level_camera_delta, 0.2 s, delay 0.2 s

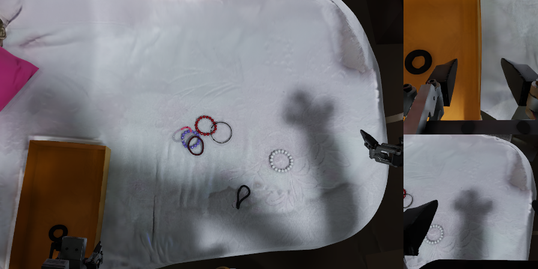R 378 806 313, -25 57 78, 95 1 30, 98. L -271 1020 89, 2 82 57, 100 4 -9, 50. Camera 1104, 0 94 34, 100 0 0

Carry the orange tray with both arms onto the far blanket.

L505501499500498500499
